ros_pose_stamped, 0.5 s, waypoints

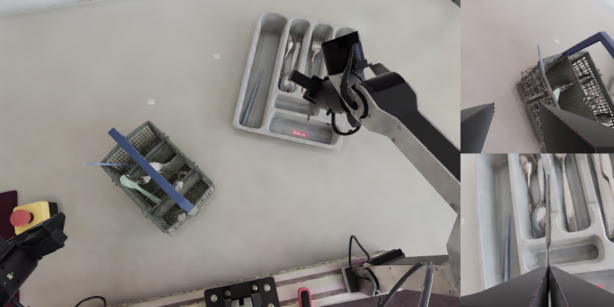R 405 -236 169, 47 1 -88, -52 -81 -28, 2. L 229 308 219, 64 -18 -75, 15 -92 35, 39. Camera 147 -1 762, 26 -5 -96, -19 -98 0
right_pose: {position: {x: 0.4050, y: -0.2360, z: 0.1686}, orientation: {x: -0.923, y: 0.299, z: -0.228, w: 0.079}}
right_gripper: {position: 0.0020}
left_pose: {position: {x: 0.2291, y: 0.3084, z: 0.2186}, orientation: {x: 0.926, y: 0.133, z: 0.323, w: 0.142}}
left_gripper: {position: 0.0388}

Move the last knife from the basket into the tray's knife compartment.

right_pose: {position: {x: 0.4626, y: -0.3406, z: 0.0971}, orientation: {x: -0.903, y: 0.255, z: -0.342, w: -0.045}}
right_gripper: {position: 0.0000}
left_pose: {position: {x: 0.2293, y: 0.3083, z: 0.2186}, orientation: {x: 0.926, y: 0.133, z: 0.323, w: 0.142}}
left_gripper: {position: 0.0403}
